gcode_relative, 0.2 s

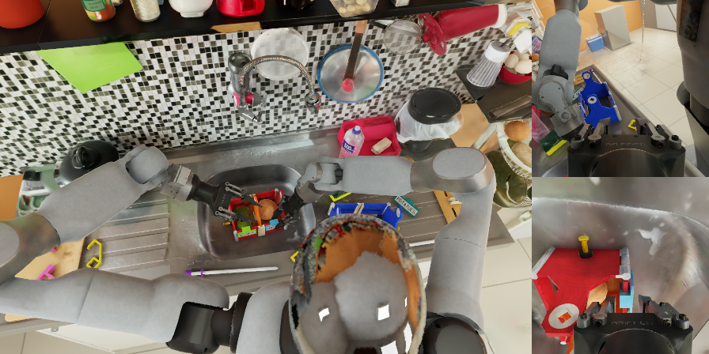R 394 110 70, -19 46 -87, -93 -38 0, 34. L 289 154 341, -2 -87 -49, -95 17 -26, 39. Camera -108 80 1127, 54 7 -84, 12 -99 0

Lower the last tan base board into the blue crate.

T1 G91 G1 X0.6 Y-1.3 Z24.6 A0.0 B0.0 C0.0 S34.8
